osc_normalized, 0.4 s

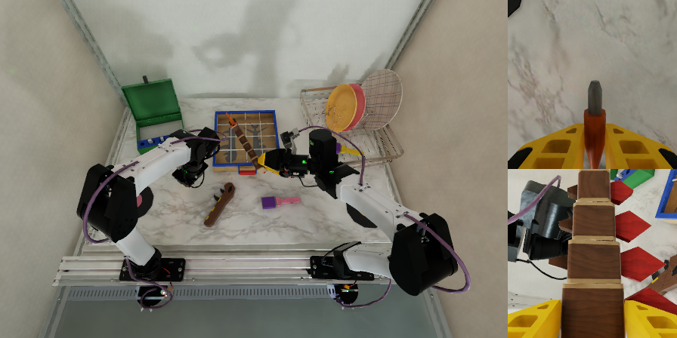R 269 -48 233, 22 94 -28, 26 -33 -91, 41. L 284 209 104, 13 32 -94, 83 -56 -7, 12. Camera -116 -2 854, 51 -2 -86, -1 -100 2

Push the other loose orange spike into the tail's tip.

[0.086, -0.070, -0.146, -0.231, -0.606, 0.200, 1.00, -0.159, -0.081, 0.214, 0.187, 0.072, -0.687, 1.00]
